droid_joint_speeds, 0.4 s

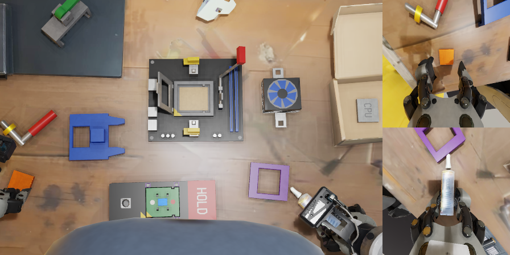R joints 22 -38 -95 -121 -15 22 -18, 203 -264 15, 30 40 -86, 80 -60 0, 33. L joints -15 -3 65 -126 11 28 -18, 220 339 51, 30 -7 -95, -25 -97 0, 55. Camera 197 -6 1036, 16 1 -99, 6 -100 0

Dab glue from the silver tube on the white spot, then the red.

[0.13, 0.00, -0.09, -0.07, 0.00, -0.01, 0.01, 1.00, 0.00, 0.00, 0.00, 0.00, 0.00, 0.00, 0.00, 0.53]
